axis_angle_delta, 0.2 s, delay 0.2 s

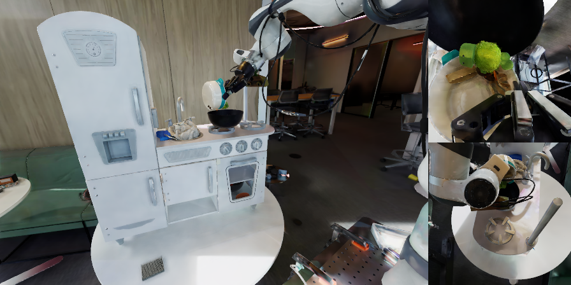R 633 112 170, 2 73 -68, -100 2 -1, 6. Camera 3 511 220, 83 -45 -32, -48 -87 -4

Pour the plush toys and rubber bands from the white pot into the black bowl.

position: -0.4 -1.3 -0.4; rotation: 1.00 0.02 0.09 13.4; gripper: 0.0
